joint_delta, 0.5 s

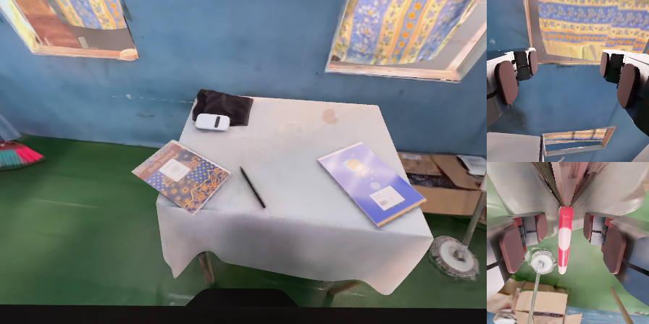R joints 76 38 -141 -93 -28 -39 -48, 45 -898 -209, 0 0 -100, -3 100 0, 67. L joints -140 -12 4 35 -55 76 33, 654 834 107, 95 -25 17, -17 5 98, 102. Torso joints 0. Base. Head 0 50. Camera 62 -1 503, 65 0 -76, 1 -100 0

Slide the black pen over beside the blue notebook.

R523533491500521462485534 B500500500
